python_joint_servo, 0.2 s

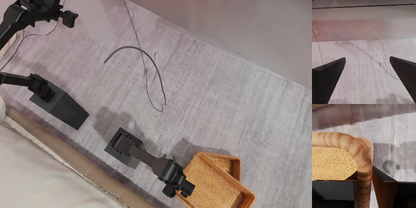R joints -89 148 55 12 2 98, -2 -580 222, -3 -16 -99, 13 98 -17, 9. L joints 1 70 74 -44 1 1, 353 254 737, 77 0 -64, 0 -100 0, 86. Camera -41 -469 1539, 27 17 -95, 54 -84 0
right.servo_j([-1.559, 2.579, 0.960, 0.210, 0.036, 1.706])
right.gripper.move(0.009)
left.servo_j([0.014, 1.217, 1.285, -0.762, 0.014, 0.013])
left.gripper.move(0.086)

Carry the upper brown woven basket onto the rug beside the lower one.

right.servo_j([-1.560, 2.440, 0.905, 0.138, 0.031, 1.707])
right.gripper.move(0.000)
